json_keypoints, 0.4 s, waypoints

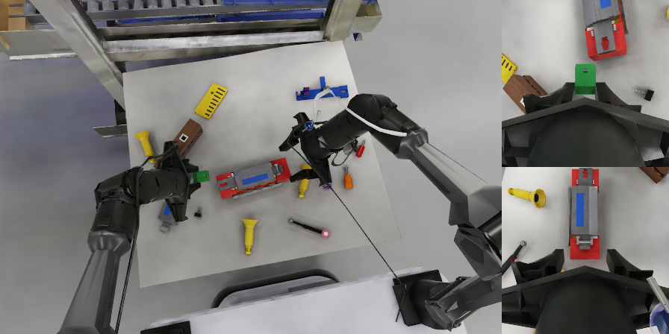R 345 -47 66, -6 54 -84, 99 11 0, 62. L 351 171 63, 25 -38 -89, -95 5 -29, 24. Camera 161 84 750, 27 -6 -96, -19 -98 1
{"right": {"points": [351.8, -111.3, 166.7, 303.7, -51.0, 66.0, 385.4, -42.3, 65.8]}, "left": {"points": [320.6, 216.2, 169.8, 330.2, 172.2, 56.4, 372.0, 169.9, 69.3]}}

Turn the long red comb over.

{"right": {"points": [353.5, -111.4, 167.2, 304.1, -51.6, 66.9, 385.5, -42.5, 65.7]}, "left": {"points": [314.5, 223.5, 164.6, 311.7, 168.5, 57.5, 331.6, 170.2, 58.0]}}
